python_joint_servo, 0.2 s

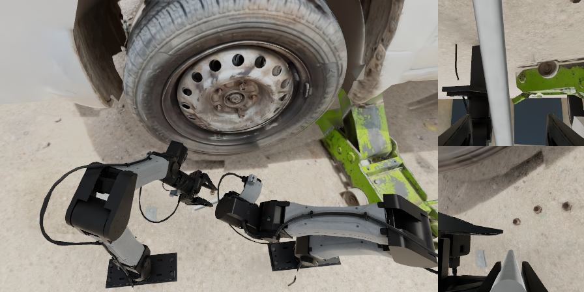R joints 71 62 30 -22 33 90, 170 -32 252, 67 29 -69, -26 -77 -58, 15. L joints -23 98 47 -36 52 -94, 195 23 207, -27 -74 -61, 94 -34 0, 55. Camera -103 7 993, 53 -3 -85, -9 -100 -2
right.servo_j([1.242, 1.089, 0.519, -0.383, 0.569, 1.562])
right.gripper.move(0.015)
left.servo_j([-0.399, 1.707, 0.820, -0.624, 0.912, -1.648])
left.gripper.move(0.055)

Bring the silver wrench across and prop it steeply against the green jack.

right.servo_j([1.059, 0.894, 0.475, -0.464, 0.490, 1.496])
right.gripper.move(0.000)
left.servo_j([-0.280, 1.668, 0.872, -0.852, 0.868, -1.488])
